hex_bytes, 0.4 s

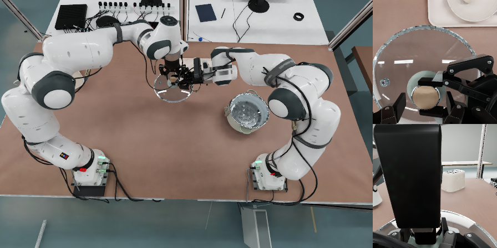R -60 849 613, -98 21 0, 0 0 100, 48. L -59 831 616, 0 100 -1, 100 0 0, 64. Camera 1092, 2 93 37, 100 -2 0

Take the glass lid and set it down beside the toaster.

8077ED80180880380AE877FA80288780080080045C
